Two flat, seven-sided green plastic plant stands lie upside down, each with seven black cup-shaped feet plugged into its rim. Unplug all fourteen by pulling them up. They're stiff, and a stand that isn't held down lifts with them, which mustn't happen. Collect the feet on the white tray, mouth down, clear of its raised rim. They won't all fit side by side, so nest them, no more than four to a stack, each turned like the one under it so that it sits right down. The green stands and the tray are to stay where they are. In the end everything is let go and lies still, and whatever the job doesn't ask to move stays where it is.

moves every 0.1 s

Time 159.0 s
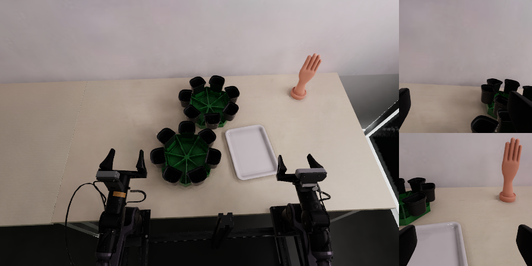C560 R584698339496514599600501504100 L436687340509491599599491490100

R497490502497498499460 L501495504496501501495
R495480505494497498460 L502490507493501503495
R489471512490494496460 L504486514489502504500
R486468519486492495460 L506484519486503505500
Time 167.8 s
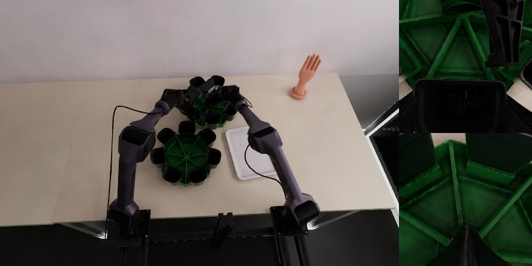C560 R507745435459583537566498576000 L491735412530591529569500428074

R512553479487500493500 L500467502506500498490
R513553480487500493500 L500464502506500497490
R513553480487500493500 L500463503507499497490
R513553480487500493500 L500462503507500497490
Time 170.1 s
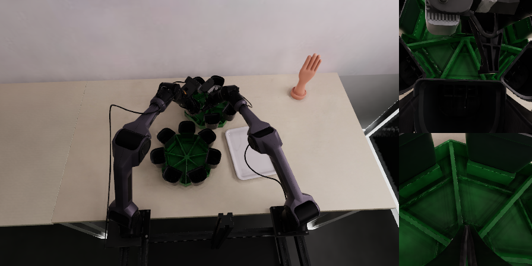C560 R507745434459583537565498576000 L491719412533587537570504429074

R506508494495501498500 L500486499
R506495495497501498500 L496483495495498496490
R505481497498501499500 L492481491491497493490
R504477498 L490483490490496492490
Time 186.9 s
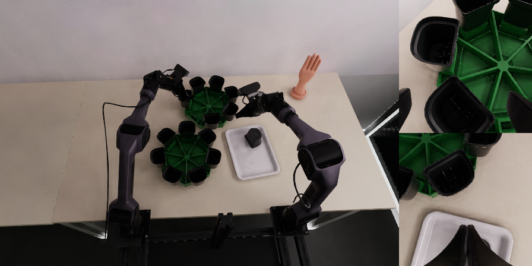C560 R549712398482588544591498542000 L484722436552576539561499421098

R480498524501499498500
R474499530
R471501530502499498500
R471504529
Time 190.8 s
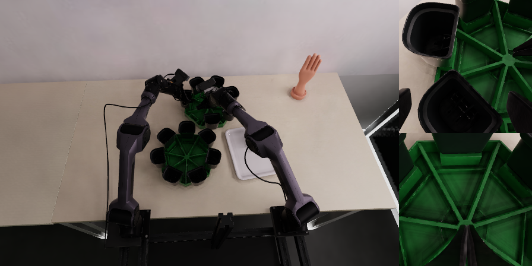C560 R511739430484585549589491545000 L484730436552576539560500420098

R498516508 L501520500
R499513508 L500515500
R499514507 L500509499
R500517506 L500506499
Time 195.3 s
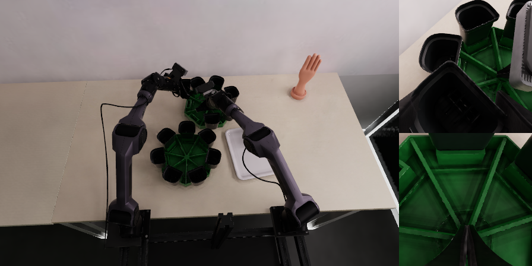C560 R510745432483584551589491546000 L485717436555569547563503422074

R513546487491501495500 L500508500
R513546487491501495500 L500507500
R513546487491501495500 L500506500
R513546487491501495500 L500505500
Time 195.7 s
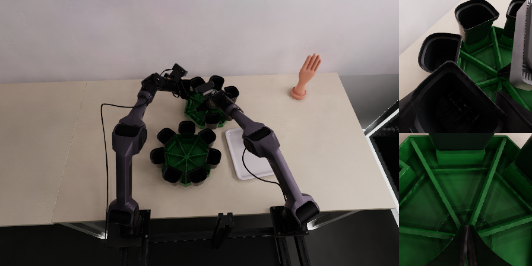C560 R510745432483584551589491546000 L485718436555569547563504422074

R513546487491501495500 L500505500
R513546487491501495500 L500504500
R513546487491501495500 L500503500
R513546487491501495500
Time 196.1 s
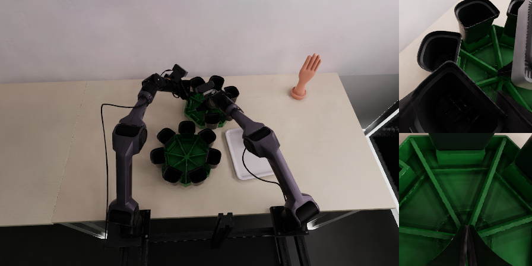C560 R510745432483584551589491546000 L485719436555569547563504422074

R513546487491501495500
R513546487491501495500
R513546487491501495500
R510534491493501496500 L500498499499499500490
R507522494496501497500 L499496498499499499490
R505512497498501499500 L500494498498498498490
R503503499499501500500 L500492497498498498490
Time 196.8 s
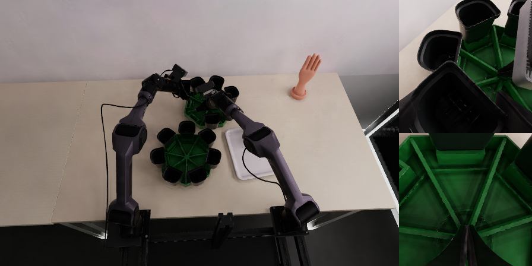C560 R510745432483584551589491546000 L485719436555569547564502423074

R502489500500500500500 L498492493494496495490
R501476501501500501500 L497492489490494492490
R501473502 L496493489490494492490
R506462509508501502500 L496495487488493490490
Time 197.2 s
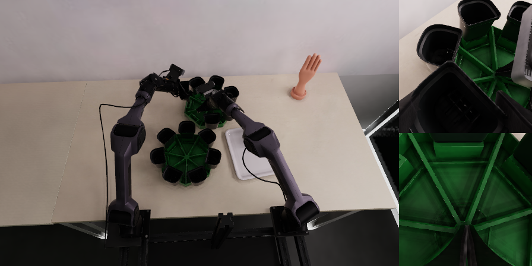C560 R511745431486587548588490546000 L483718434556570545568491428074

R510450519517502503500 L497496484486491488490
R510441523525501506538 L497497482484490486490
R509433526530499508538 L498497481483489486490
R505429520531495511527 L499496480482489486490
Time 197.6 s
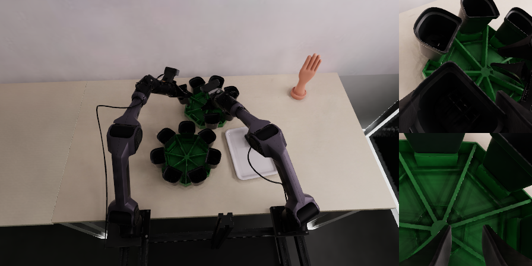C560 R517739433487580558589483543030 L482719430560569540573472438074

R501427513530492513508 L501495480482490485490
R498426504528490514500 L503493479482490485490
R495426497526488515500 L504492478483490485490
R493425489523486517500 L507490477482490485490
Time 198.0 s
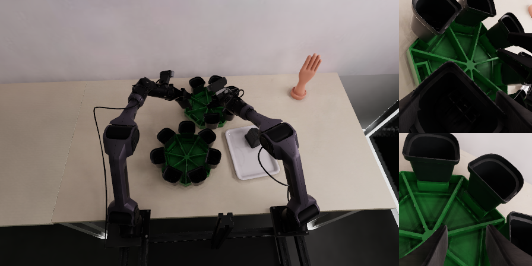C560 R520725433474562574586481546038 L482719424566567535575448458074

R492426483521484518500 L508489476482491485490
R492428478519483518500 L510487476483491485490
R492430474517483517500 L511486475483492485490
R491441480514487514500 L509488481488495489490
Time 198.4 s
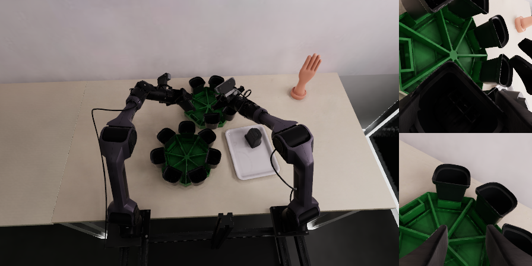C560 R521713426456548576581485556038 L484716417572562531569431478074

R492444477512487514500 L510487481488495489490
R493444472511486514500 L511486479487495489490
R494448474510488513500 L510487481488496490490
R494447471510487513500 L512485479488496489490
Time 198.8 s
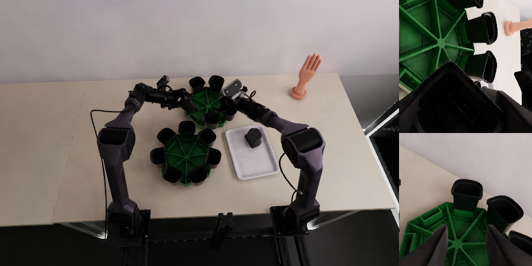C560 R521705418444539573576490564038 L486713412576559529563422493074

R495447466510486514500 L514484477487496488490
R496450469509487513500 L513485479488497490490
R496450466509487513500 L516483477487497489490
R497450462508486513500 L518481474486497488490
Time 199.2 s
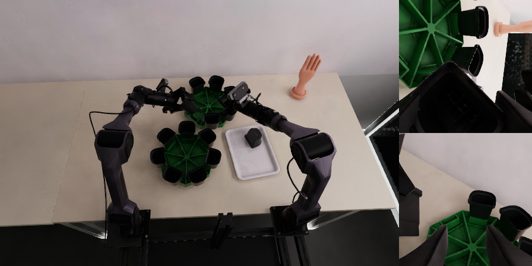C560 R522698409433531567570494572038 L488710407580554527554416508074

R496455466507487511500 L518483475488498489490
R497455464507487511500 L519482473487499489490
R498456459506486512500 L520480471486498488490
R498460465506488511500 L517482474488499490490
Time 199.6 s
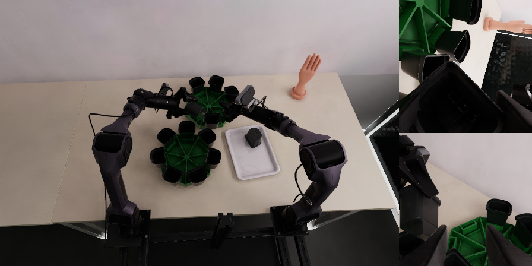C560 R523692398424525560562499579038 L493705401584548524543413524074

R498460462506488511500 L518480472487499488490
R499460458505487510500 L519478469485499487490
R499464465505489509500 L517482474488500490490
R499465462505488509500 L518480471487500489490
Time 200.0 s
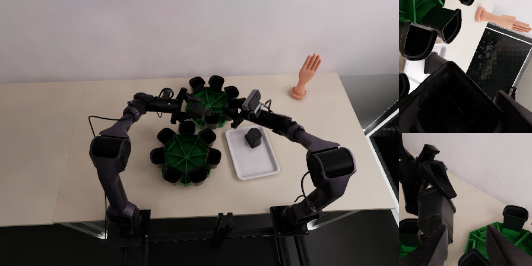C560 R524687389417519553554502584038 L496701394588542521532413538074

R500466458504487510500 L519478468485499487490
R499469466504489509500 L515482473488500490490
R499469463504488508500 L516480471486501489490
R499469459504488508500 L516479468484500488490
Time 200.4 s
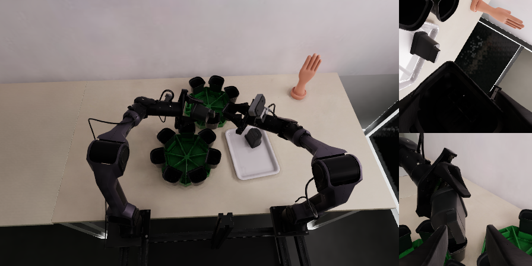C560 R524684379412515545546506588038 L500696387592535519521417551074

R500470456503487508500 L516477464481500486490
R499472459503488508500 L515477465482500486490
R498475468503490507500 L512481472486501489490
R497478475503492506500 L510483476488501491490
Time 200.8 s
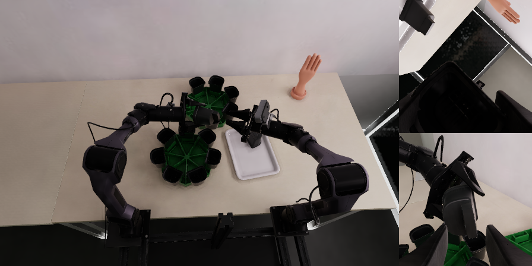C560 R525681370408512537538509592038 L503691379595527517509426567074

R497479480504493505500 L508485478489501492490
R498479482504494505500 L507486479490501492490
R498479483504495505500 L507487480491502492490
R498480485504495505500 L507489483493503494490
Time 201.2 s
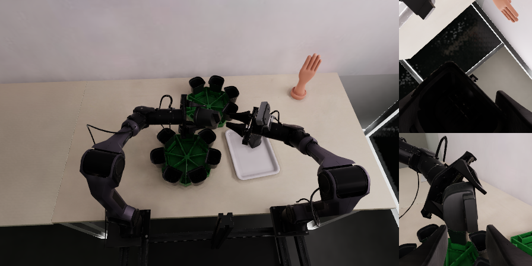C560 R525681367407511535536510593038 L504688375596523517503433575074

R497480487504495504500 L506490484494503494490
R496480489504496504500 L505490484494502494490
R496481490504496504500 L505490483493502494490
R495480491505496504500 L505489483493502494490
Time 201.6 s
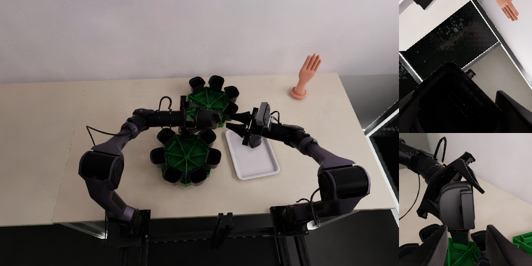C560 R525681366407511534535511593038 L504687373597520517499438579074

R495480491505496504500 L505490486495503495490
R496480491505496504500 L505492489497503496490
R496480491505497504500 L505494490499503497490
R496480491505497504500 L504494491500503498490
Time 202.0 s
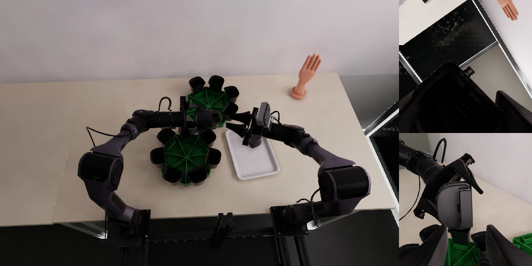C560 R524680366406510534535510593038 L505686372597518517497441581074

R497483493504497503500 L504494491500504498490
R498487495503498503500 L504494491500504498490
R499492498 L504495492500503499490
R499496499 L502497495
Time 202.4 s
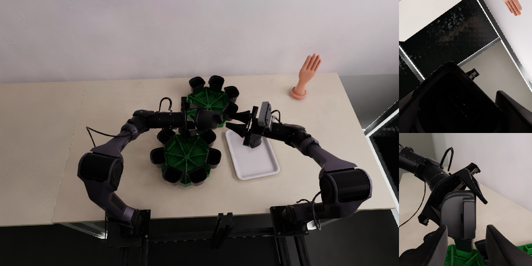C560 R524676364405506532532508594038 L505684370597517514498441581074

L501499498
hold
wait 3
R496498505500501499500
R491495509500502498500
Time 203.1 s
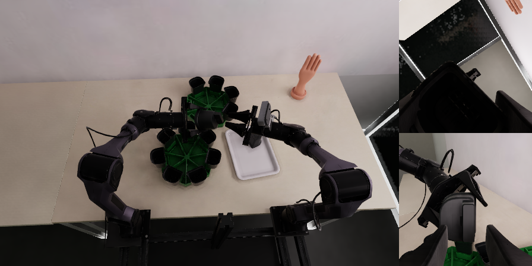C560 R523675364405506531532508594038 L506684369598517514498441581074

R486496511499502497500
R483499512498502497500
R483503511498502498500
R484507511
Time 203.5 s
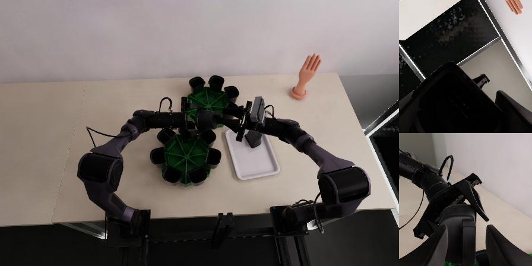C560 R517672366405507532532506594038 L506684369598517514499441581074

R489509509498501499494
R493509508498501499494
R497508506499501499465
R499508506499501498467
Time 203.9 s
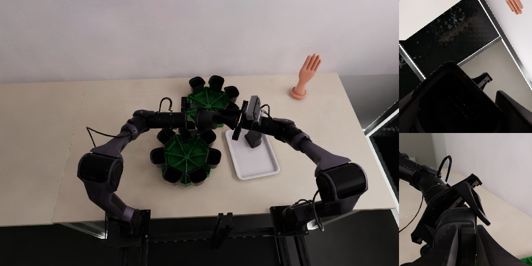C560 R515672367405506532532507594014 L506684369598517514499441581074

R500507505499501498483
R500507505499502498490
R500507505499502498490
R500508505499501498490
R500507505 L500500500500500500528
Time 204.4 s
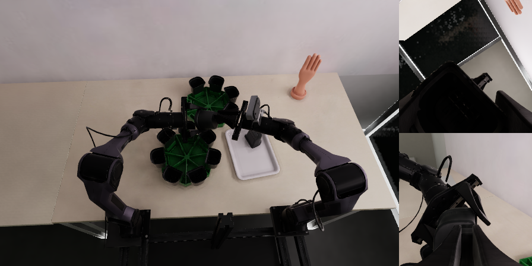C560 R514673368405507532532508594010 L505684370598517514498442581078

R501507505 L500500500500500500528
R501505503 L501500499500500499518
L500499500
R500498497
